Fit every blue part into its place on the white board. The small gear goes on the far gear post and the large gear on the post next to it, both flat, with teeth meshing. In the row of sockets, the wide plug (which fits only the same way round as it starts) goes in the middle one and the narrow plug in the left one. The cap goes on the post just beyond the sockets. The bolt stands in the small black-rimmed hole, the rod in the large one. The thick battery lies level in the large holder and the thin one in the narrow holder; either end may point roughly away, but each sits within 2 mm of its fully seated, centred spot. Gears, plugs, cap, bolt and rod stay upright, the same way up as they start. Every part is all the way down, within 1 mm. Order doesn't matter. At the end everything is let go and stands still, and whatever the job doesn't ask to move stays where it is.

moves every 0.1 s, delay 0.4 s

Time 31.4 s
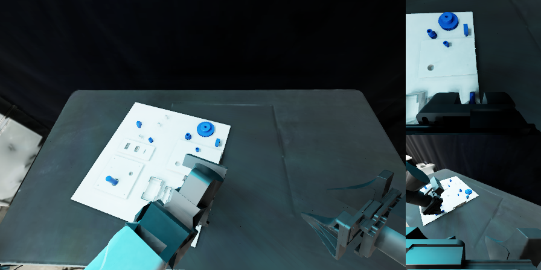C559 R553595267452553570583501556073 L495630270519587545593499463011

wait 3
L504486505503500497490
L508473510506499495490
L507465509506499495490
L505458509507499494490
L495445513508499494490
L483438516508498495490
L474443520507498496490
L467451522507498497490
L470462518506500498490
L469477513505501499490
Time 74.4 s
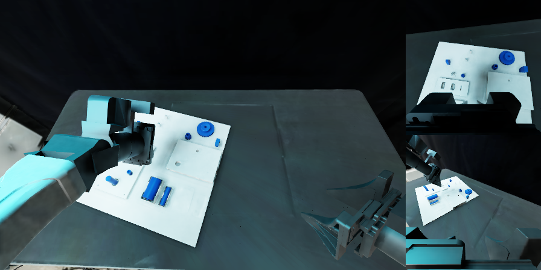C559 R553595267452553570583501556073 L459616303509582557599501483028

L537482526509505496500
L529483521508504496500
L523490519507503497500
L518495518506503498500
L516498517505503499500
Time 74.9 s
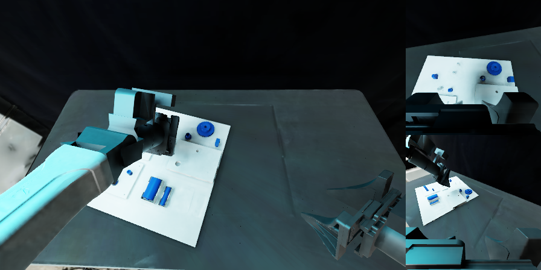C559 R553595267452553570583501556073 L472615312516576563597500475047

L515498514504503499500
L514493514505503499500
L512490513505503499500
L510490512505502499500
L510491511505502499500
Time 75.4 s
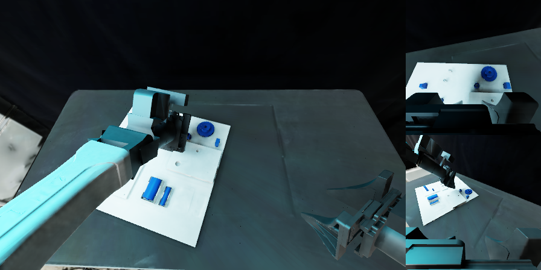C559 R553595267452553570583501556073 L478619316519574565596500472047

L509493510505502499500
L509496508504502499500
L507496505502502499500
L506497503
L506496502
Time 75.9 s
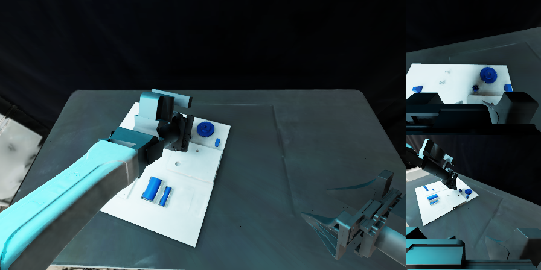C559 R553595267452553570583501556073 L479621318520573566596500471047

L506495502
L505494503
L505494503
L505494503
L505494503
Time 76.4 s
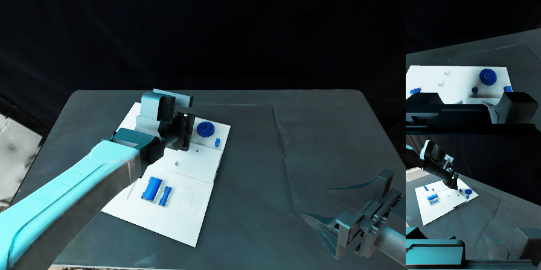C559 R553595267452553570583501556073 L480622319521572566596500471047

L505494503
L505494503
L504493503
L503493503
L502494503
L501495503
L501495503
L501495502
L501496502
L501496502
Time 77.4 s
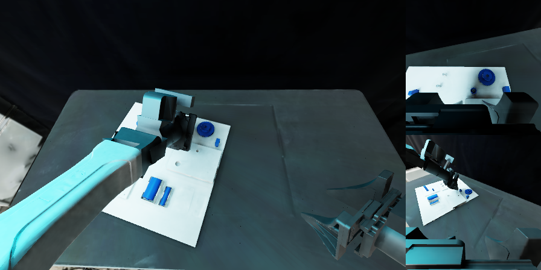C559 R553595267452553570583501556073 L481621319522571567595499469047

L501496502
L500496502
L501496502
L500496502
L500496502
L500497502
L500497502
L500497502
L505493513502500499500
L510488525503501498500
L512495528504501498500
L511505523503501498500
L506517509500501499500
L502520501498501500500
L500517496
L499515495498500500500
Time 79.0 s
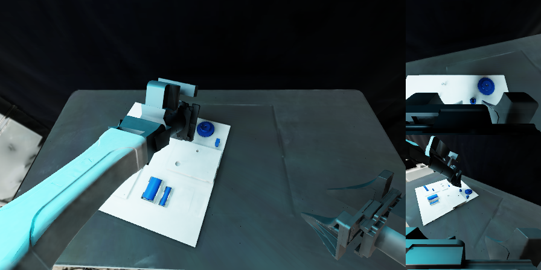C559 R553595267452553570583501556073 L484619327523569569595499469047

L498518492497500501500
L497522489495500501500
L496523489495500501500
L497523490496500501500
L497523491497500501500
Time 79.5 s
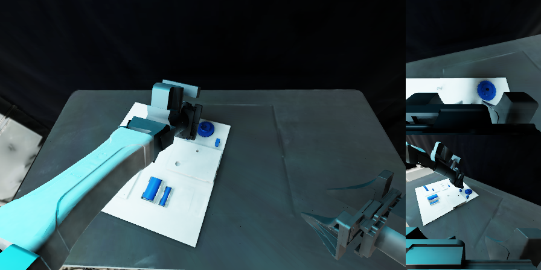C559 R553595267452553570583501556073 L485622329525568569595498468047

L497523491496500501500
L496521491496500501500
L497518491496500501500
L497516492497499501500
L496515492497499501500
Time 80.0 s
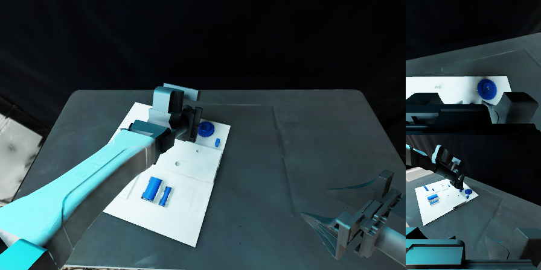C559 R553595267452553570583501556073 L485625328525569568595498468047

L496515492497499501500
L496515491497499501500
L496515491497499501500
L496514491497499501500
L496513492497499501500
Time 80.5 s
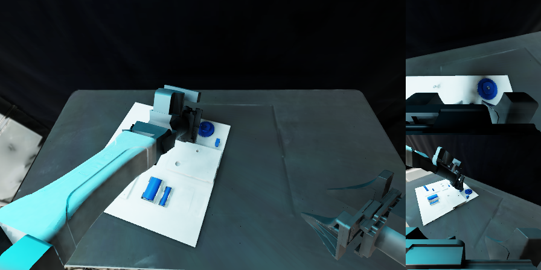C559 R553595267452553570583501556073 L485626328525569568595498468047

L496513492497499501500
L497513492497499501500
L497513492497499501500
L497513492497499501500
L496513492497499501500
L496513492497499501500
L497510494
L497508495
L497508495
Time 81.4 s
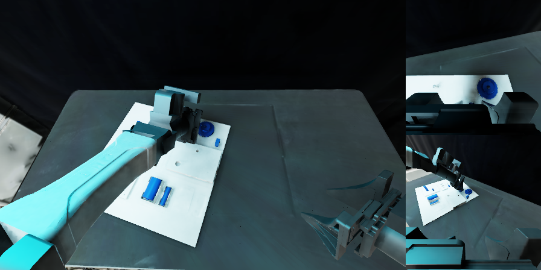C559 R553595267452553570583501556073 L485627328525569568595498468047

L497508495
L497508495
L497508495
L497508495
L498507496
L498504498
L499502499
L499502499
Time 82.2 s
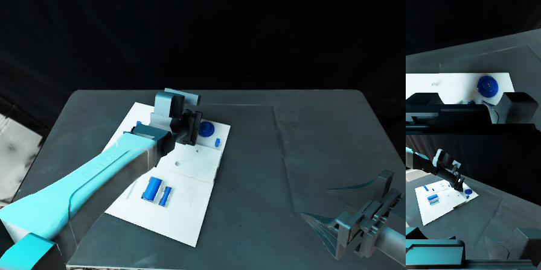C559 R553595267452553570583501556073 L485629327524570567595498468047

L499502499500499500460
L499502499500499500460
L499502499499499500468
L498502499499499500482
L499502499499499500483
